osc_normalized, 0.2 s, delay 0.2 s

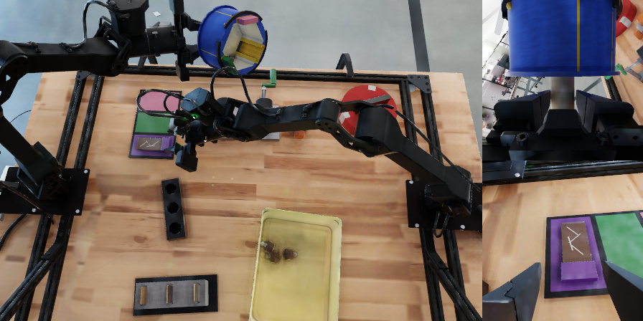R 134 193 53, 1 82 -57, 100 -4 -5, 49. L 319 86 226, 34 -91 -22, -54 0 -84, 30. Camera -232 -10 863, 37 3 -93, 4 -100 -1

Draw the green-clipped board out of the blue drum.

[-0.078, -0.050, 0.108, 0.023, 0.185, -0.126, -0.27, 0.000, 0.000, 0.000, 0.000, 0.000, 0.000, 1.00]
